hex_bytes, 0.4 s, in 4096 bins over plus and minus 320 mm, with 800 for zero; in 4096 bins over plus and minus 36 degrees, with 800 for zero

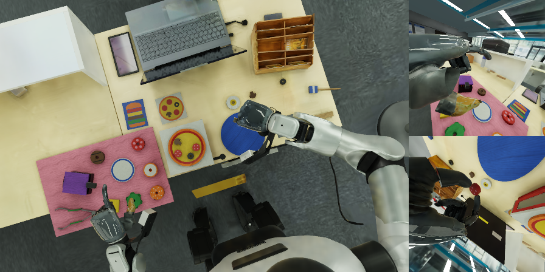R 137 1127 114, -11 98 17, -95 -15 27, 23, tips 28 111 125, 18 141 135, 2 107 74, -20 110 78, -39 109 74. L -269 1073 -121, 2 67 74, 68 53 -50, 96, tips 56 -84 126, 70 -188 119, 28 -105 68, 7 -114 72, -12 -119 68. Camera 1263, 0 100 6, 100 0 0

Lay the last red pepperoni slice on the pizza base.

8C893481E79D8057BBEC2800800800800800800800800800800800800800800800800800800800800800000800800800800800800800800800800800800800800800
